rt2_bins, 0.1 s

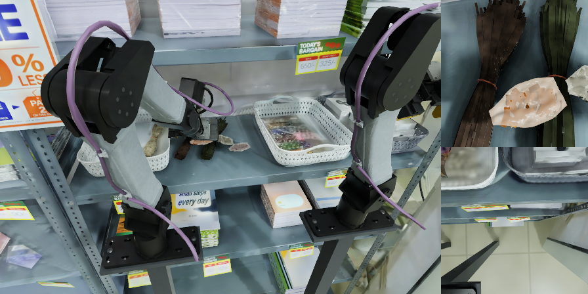R 106 -405 227, 47 -1 -88, -3 -100 -1, 93. L 333 104 92, 76 -16 -63, -22 -98 -1, 92. Camera -348 139 521, 80 -13 -59, -16 -99 0

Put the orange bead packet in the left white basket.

0 128 128 128 128 128 128 0 128 128 127 128 129 128 0
